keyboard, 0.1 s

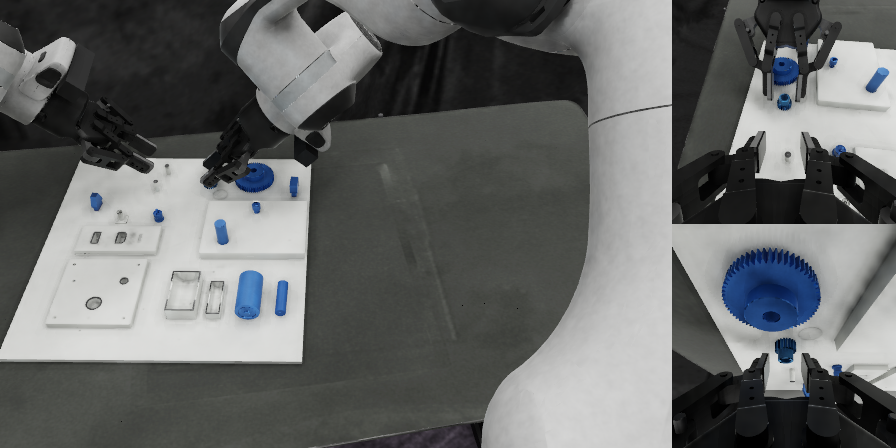R -189 668 745, -70 71 -3, 4 0 -100, 32. L -290 630 735, 70 71 7, 10 0 -100, 33. Camera 707, 0 73 68, 100 -1 0

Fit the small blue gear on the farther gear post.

R> x1
